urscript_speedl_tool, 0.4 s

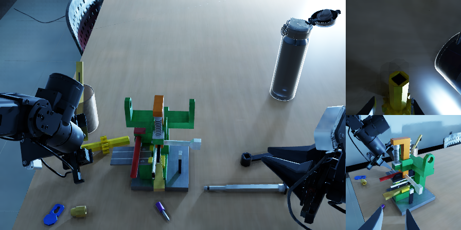R 153 405 370, -83 12 55, 56 5 83, 20. L -187 558 538, 11 85 52, -24 -49 84, 33. Camera 600, 0 65 76, 100 0 0

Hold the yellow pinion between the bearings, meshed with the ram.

speedl(in_tool([0.000, 0.000, 0.000, 0.00, 0.00, 0.00]), a=5) # right
rq_move(191) # right
speedl(in_tool([0.000, -0.003, 0.032, -0.02, 0.01, -0.01]), a=5) # left
rq_move(155) # left
